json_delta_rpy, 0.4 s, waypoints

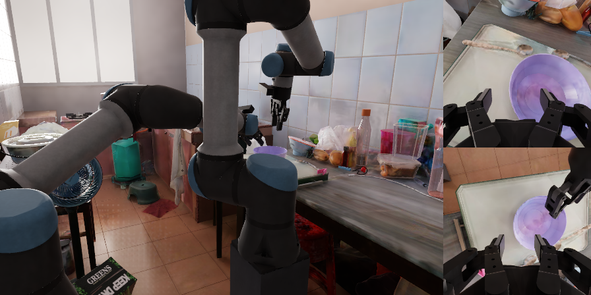R 419 -579 225, 19 -5 -98, 96 -22 20, 41. L 559 -571 119, 3 -66 -75, -95 -25 19, 65. Camera -535 154 430, 86 -44 -25, -45 -89 0

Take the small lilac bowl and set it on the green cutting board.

{"left": {"position": {"x": 1.6, "y": 12.4, "z": 20.6}, "rotation": {"roll": 0.1, "pitch": 0.0, "yaw": 0.1}}}
